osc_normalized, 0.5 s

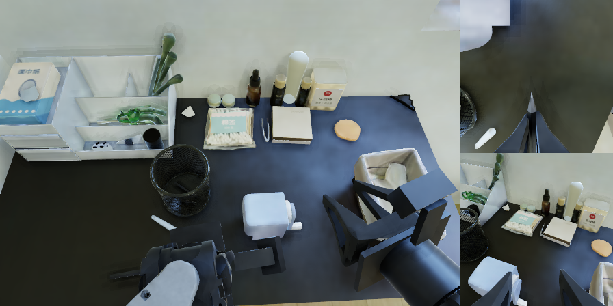R 477 -220 168, 86 35 -37, 37 -93 0, 42. L 438 -44 31, 28 -3 -96, -95 -13 -27, 6. Camera 332 -71 533, 50 -3 -86, -4 -100 1

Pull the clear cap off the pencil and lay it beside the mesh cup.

[0.004, -0.057, 0.012, 0.000, 0.000, 0.000, 0.05, 0.017, 0.013, -0.049, 0.000, 0.000, 0.001, 1.00]
